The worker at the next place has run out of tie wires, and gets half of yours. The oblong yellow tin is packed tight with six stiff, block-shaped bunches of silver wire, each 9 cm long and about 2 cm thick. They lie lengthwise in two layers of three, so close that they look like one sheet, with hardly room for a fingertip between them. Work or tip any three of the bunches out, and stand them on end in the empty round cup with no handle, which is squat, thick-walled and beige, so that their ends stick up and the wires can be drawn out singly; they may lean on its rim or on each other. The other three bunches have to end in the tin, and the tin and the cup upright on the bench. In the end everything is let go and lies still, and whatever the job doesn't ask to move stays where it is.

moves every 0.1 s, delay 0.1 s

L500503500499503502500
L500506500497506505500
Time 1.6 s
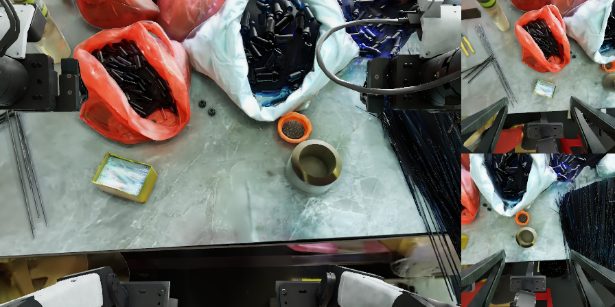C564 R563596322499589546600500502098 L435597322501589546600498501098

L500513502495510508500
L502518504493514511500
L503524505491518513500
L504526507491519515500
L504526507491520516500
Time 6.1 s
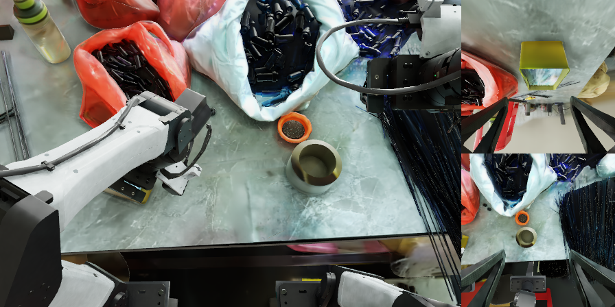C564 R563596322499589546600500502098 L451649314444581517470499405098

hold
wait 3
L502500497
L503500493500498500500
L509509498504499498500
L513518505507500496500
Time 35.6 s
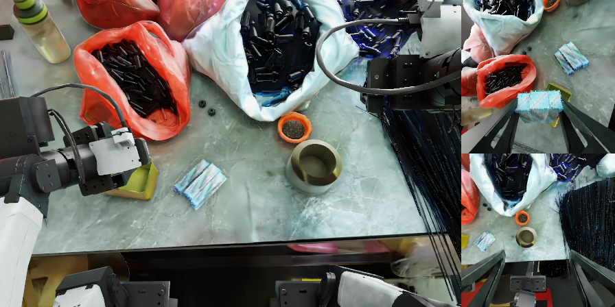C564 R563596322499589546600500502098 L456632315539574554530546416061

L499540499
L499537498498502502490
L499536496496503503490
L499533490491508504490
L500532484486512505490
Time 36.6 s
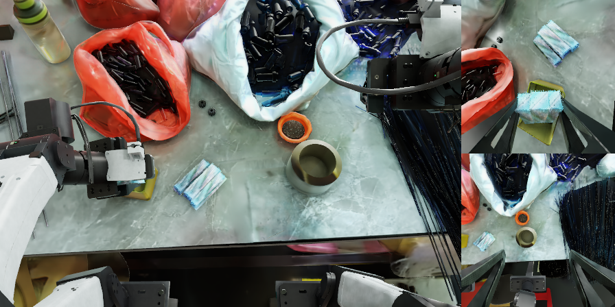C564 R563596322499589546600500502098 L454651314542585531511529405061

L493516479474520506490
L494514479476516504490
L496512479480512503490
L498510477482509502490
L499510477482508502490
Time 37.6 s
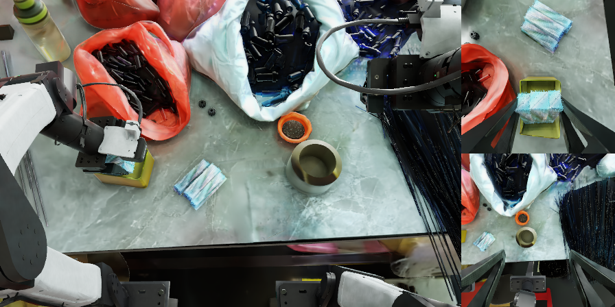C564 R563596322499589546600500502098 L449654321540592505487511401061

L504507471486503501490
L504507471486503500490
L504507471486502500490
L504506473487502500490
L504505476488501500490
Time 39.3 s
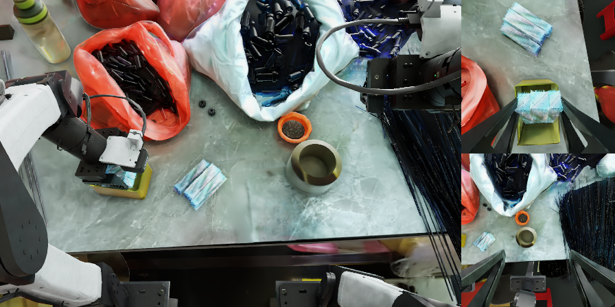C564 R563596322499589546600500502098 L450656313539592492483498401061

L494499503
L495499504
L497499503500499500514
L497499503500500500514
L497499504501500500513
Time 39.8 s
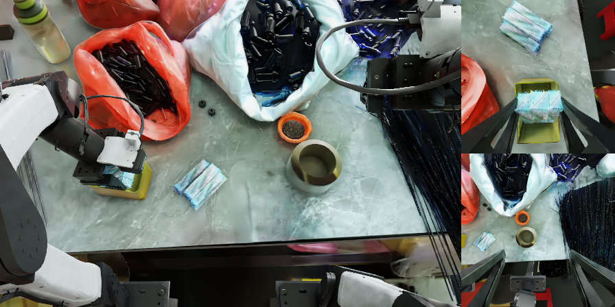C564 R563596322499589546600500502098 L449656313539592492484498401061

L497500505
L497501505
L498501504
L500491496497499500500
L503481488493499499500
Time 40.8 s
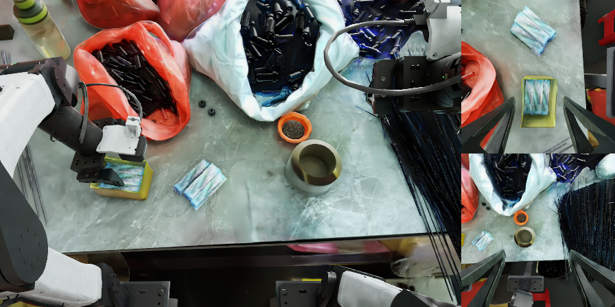C564 R565596322499589546600500503098 L450649314536593492493494400076

R523496503502496501500 L523501509502472519500
R529495502503498501500 L524507505500470520505
R534494502503500501500 L524509504500469520500
R524496501 L514506505501475515500
R509496502502497501500 L514507505501475515500
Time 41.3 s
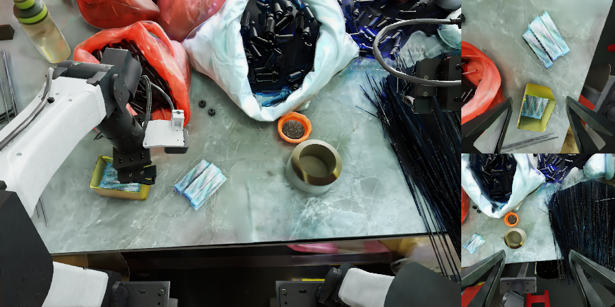C564 R580595322501588548600500498098 L463648316514599498519495402085

R498497502501495501500 L516509506499475516500
R496497502501496501500 L525510506497475518506
R496497502501497501500 L528507505497475518506
R496499502 L525505504496474518506
R497499502 L523505501495474518500
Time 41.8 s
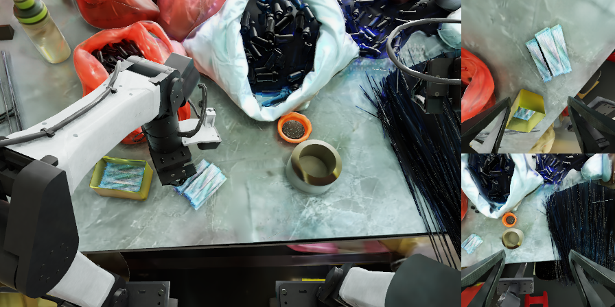C564 R582595322500587549600500500098 L474652317496600493542495409091

R498499501 L523505499493474518505
L522505497493476518500
L512502495495481514500
L509502497497486511500
L506501498498490509500
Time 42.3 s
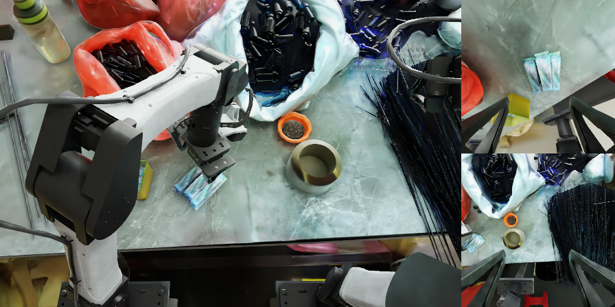C564 R581594322499587549600501501098 L485655318483597480563495422096

L509502503499493507500
L509504502499495506500
L508503501499496506500
L507502500499496505500
L506502501499497505500
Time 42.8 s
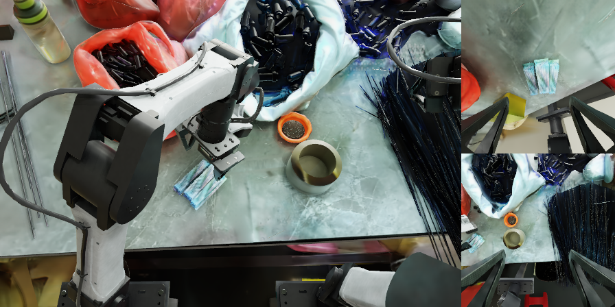C564 R581594322499587549600501501098 L489656320480595477569497427096

L506503500499497505500
L506503500499497505500
L504503498499498504500
L502501497500499504500
L500500496500499503500
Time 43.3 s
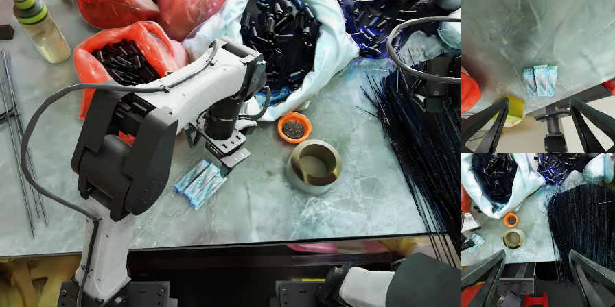C564 R581594322499587549600501502098 L491657321478594475571498429096

L500500497
L501500498
L501500498
hold
hold
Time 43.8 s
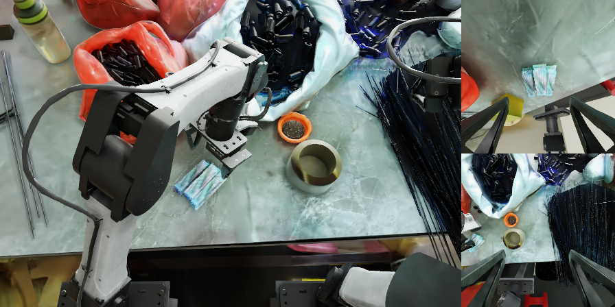C564 R581594322499587549600501502098 L492657320477594474571498430096

hold
L498501501
hold
hold
hold
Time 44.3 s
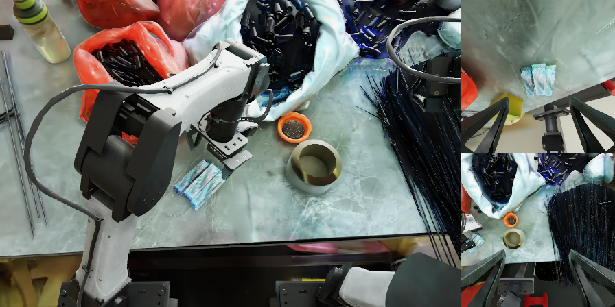C564 R581594322499587549600501502098 L492657320477594474572499430096

L504510506503499498500
L509520512506498495500
L507532511506497495500
L504541506504497497500
L500539500501497498500
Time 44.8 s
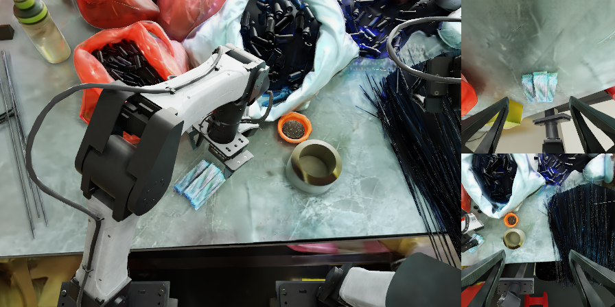C564 R581594322499587549600501502098 L493662321478595477572500431096

L499533498500498499500
L499521499
L500513500500499499500
L501507500
L501506500
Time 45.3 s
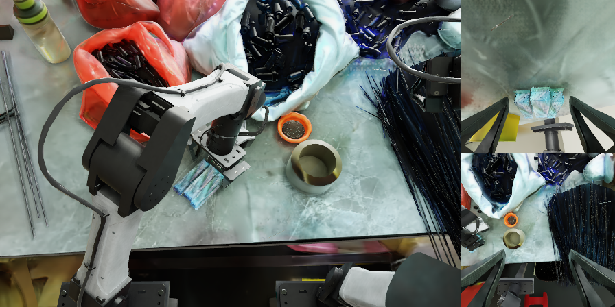C564 R581594322499587549600501502098 L491670320477594475573500432096

L501504501501499498460
L501504501501499498460
L501504501501499498460
L501503501501499498460
L501503501501499498460
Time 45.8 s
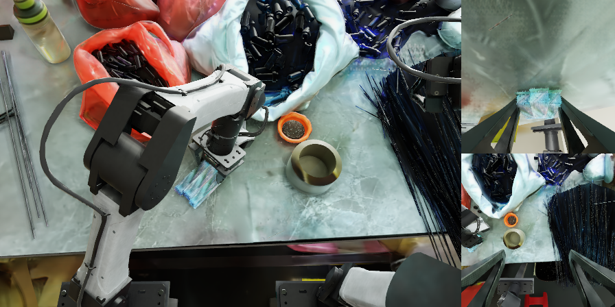C564 R581594322499587549600501502098 L491671320477594475573500432061

L500503501501499498460
L500503501
L498493497500500499490
L496482494498500499490
L501467501505501494490
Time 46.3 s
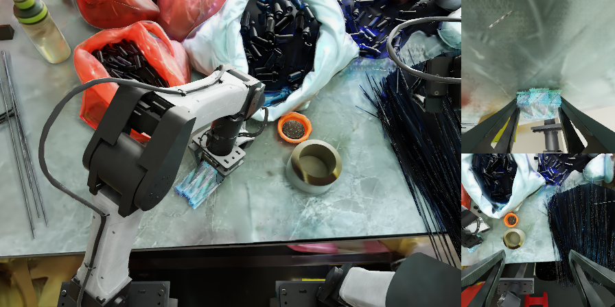C564 R581594322499587549600501502098 L491671320477594475573500432061

L507453507511503488490
L509439508517504483490
L510433508520504479490
L510438505520504479490
L512445505520505479490
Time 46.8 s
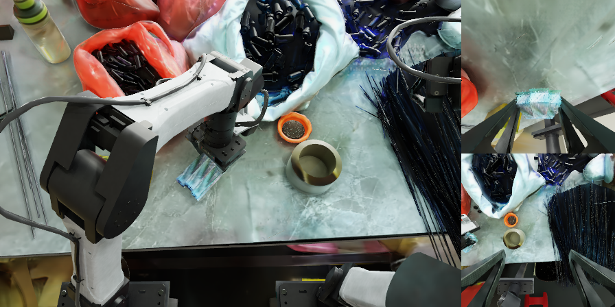C564 R581594322499587549600501502098 L494659322489599489572500431061

L516452505520505479490
L519453506520506478490
L522451507521506477490
L524449508522507476490
L525447508523507475490
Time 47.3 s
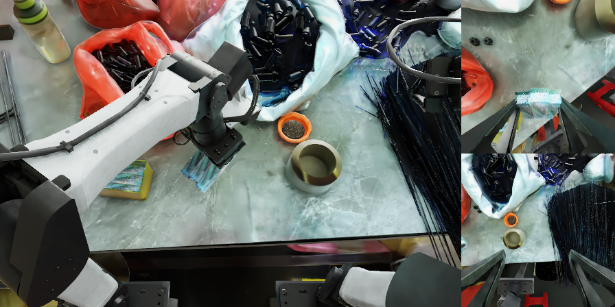C564 R581594322499587549600501502098 L497642321513598511569499428061

L527446509524507474490
L530445511525506473490
L534444514527505472490
L540445517528504471490
L547445518529504470490
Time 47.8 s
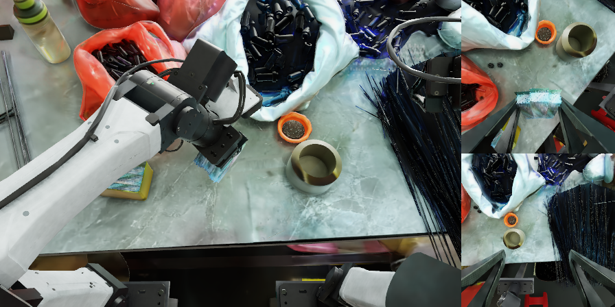C564 R581594322499587549600501502098 L502631321536588530566498425061

L554446517529504469490
L559444516529504468490
L562442515530504466490
L548442515526502471490
L546439515527502470490
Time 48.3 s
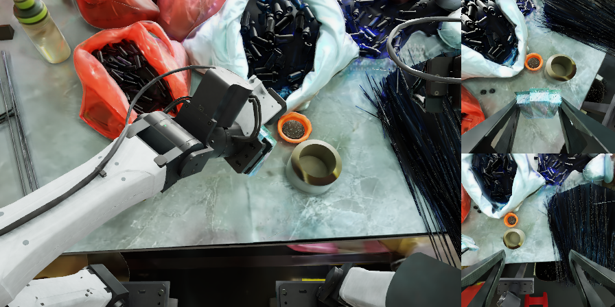C564 R581594322499587549600501502098 L517629321556571542562498421061

L535439516523500474490
L542441514524501472490
L550443511525502471490
L549447510524501472490
L546458507519501477490
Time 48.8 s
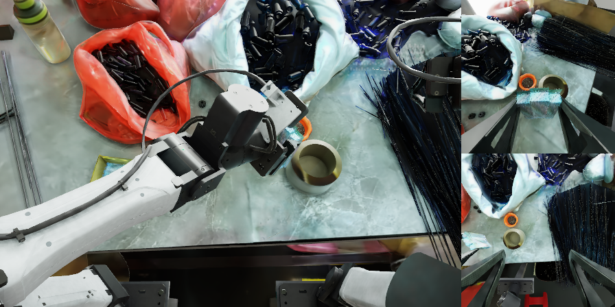C564 R581594322499587549600501502098 L528626322567555550560499420061

L539462507516501480490
L535463507514501482490
L531465505513501484490
L528465504512501485490
L525463504512500485490
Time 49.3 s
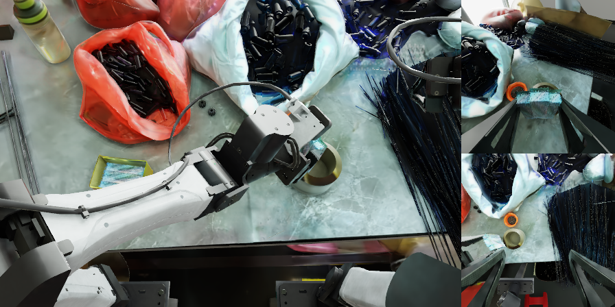C564 R581594322499587549600501502098 L540631321572548550557499418061

L523461506511500485490
L521459507511500485490
L520459507511500486490
L520458506511500486490
L522457506511501485490
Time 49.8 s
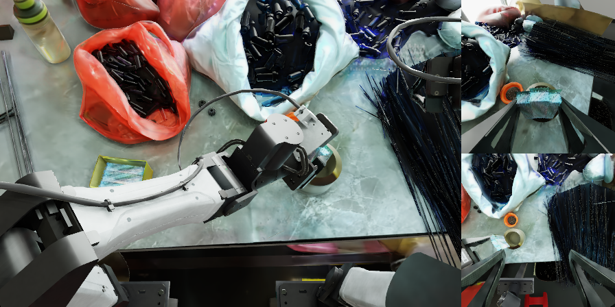C564 R581594322499587549600501502098 L544635320572548549557499417061

L522457506511501485490
L520457507510501485490
L518457506510501486490
L516457506509500487490
L515457506509500487490
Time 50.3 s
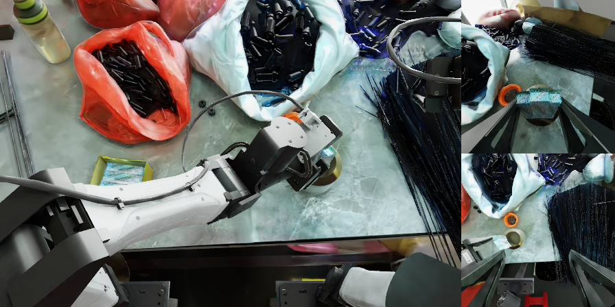C564 R581594322499587549600501502098 L546635320573547550556500417061

L515457506509501487490
L515457506509501487490
L515458506509501487490
L513461506509500488490
L509469505507500490490
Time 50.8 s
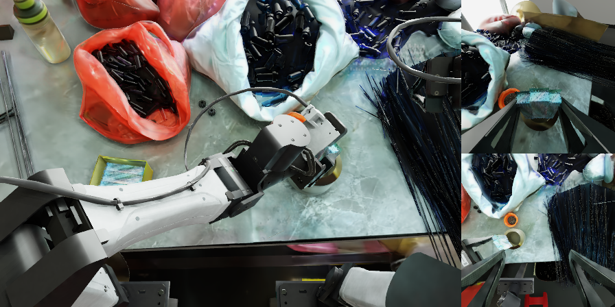C564 R581594322499587549600501502098 L547632320575544550556500417061

L505479504505500493490
L501486503503500495490
L500491502502500497490
L499494501
L499497500
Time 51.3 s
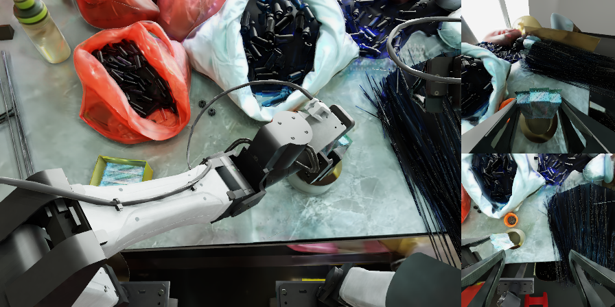C564 R581594322499587549600501502098 L550625321578535552556500417061

L499498500
L499498500
L499499499
L499499499
hold
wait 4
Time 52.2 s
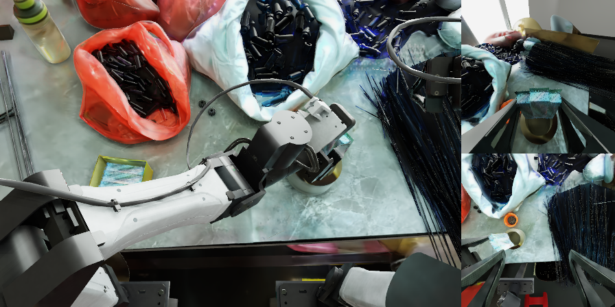C564 R581594322499587549600501502098 L550624321578533552556500417061

L499502500
L499502500
L500506500500500500490
L501511500501500499490
L501520500
L500530500
L500541501
L501547501
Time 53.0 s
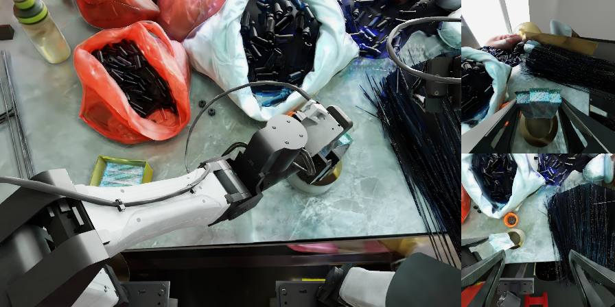C564 R581594322499587549600501502098 L550624321579530553556500417061

L500550501498500503490
L500546500
L500535500
L500531500
L500528500
